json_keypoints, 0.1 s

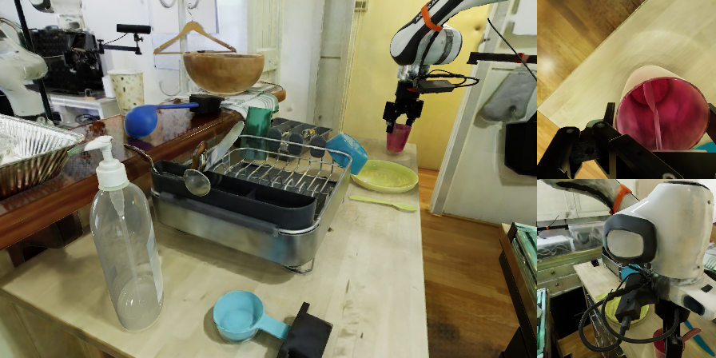R 398 -491 80, 1 1 -100, 66 76 1, 76. Camera 392 585 378, 37 -81 -45, -91 -42 2
{"arm": {"points": [397.1, -491.5, 199.9, 367.1, -526.9, 79.4, 429.8, -454.7, 80.4]}}

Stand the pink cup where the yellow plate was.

{"arm": {"points": [403.8, -501.0, 189.4, 386.3, -522.0, 69.4, 422.1, -480.1, 69.5]}}
